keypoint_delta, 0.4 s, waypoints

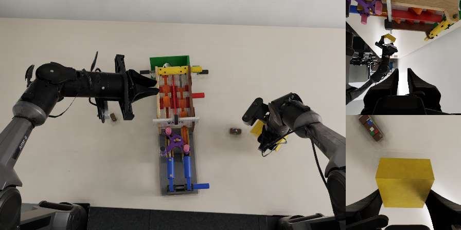R 302 780 256, 22 97 4, 62 -17 77, 72. L -55 568 304, 88 44 17, -20 1 98, 16. Camera 840, -1 93 38, 100 1 0

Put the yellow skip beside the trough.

R485475533515501586464469573 L500500500499500504501500495
